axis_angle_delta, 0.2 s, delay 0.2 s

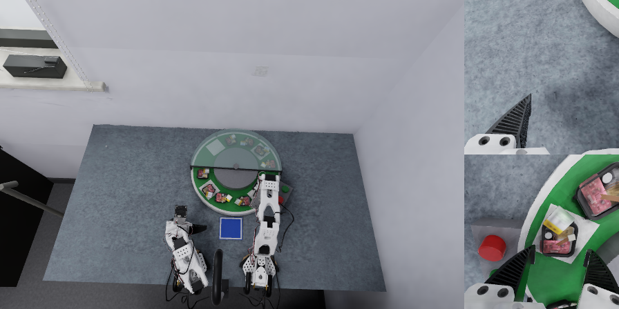R 239 -125 57, 2 -1 -100, 46 89 0, 52. L 126 173 40, 56 28 -78, 9 -96 -28, 113. Camera -82 -7 974, 46 0 -89, 4 -100 2

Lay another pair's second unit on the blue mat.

right position: -1.5 2.9 1.4; rotation: 0.01 0.01 -1.00 13.1; gripper: 5.2
left position: 0.0 0.0 0.0
